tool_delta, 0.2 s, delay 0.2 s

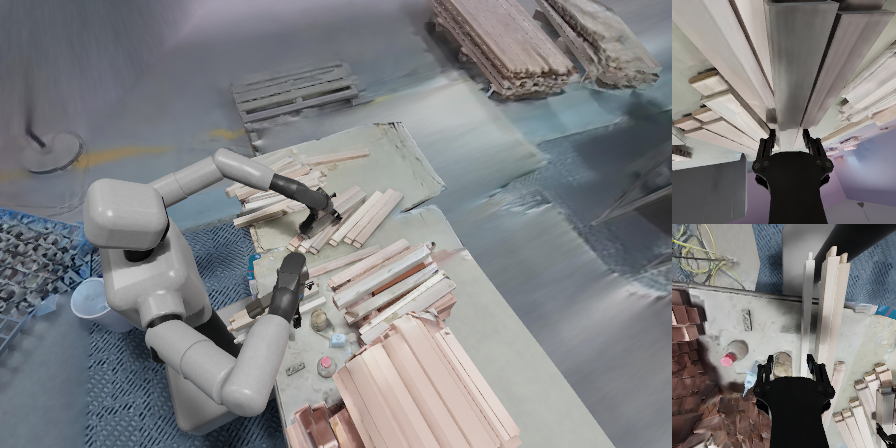R -148 1096 410, -13 99 -6, -45 0 89, 61. L -13 1176 882, 22 86 46, -66 -21 72, 50. Camera 1238, -1 82 57, 100 1 0

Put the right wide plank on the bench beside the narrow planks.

R500500500500500500501 L501487503500500500500
